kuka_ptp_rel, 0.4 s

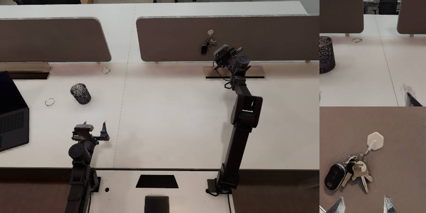R joints -11 128 99 29 -29 -39, 658 -341 217, 95 32 -4, 27 -73 62, 40. L joints 2 2 0 -1 3 -1, 246 299 140, 99 -3 -11, -2 -100 3, 88. Camera -146 -37 956, 52 3 -86, 2 -100 -2

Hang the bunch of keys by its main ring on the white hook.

END
